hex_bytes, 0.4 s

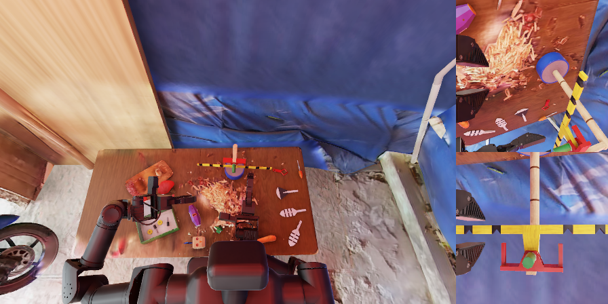R 90 1031 383, 11 -1 99, 0 -100 -1, 31. L -181 1064 291, 71 65 28, 71 -66 -26, 32. Camera 1268, -1 90 44, 100 1 0

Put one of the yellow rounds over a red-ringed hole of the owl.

800800800800800800B336965E96F090966598FB2F
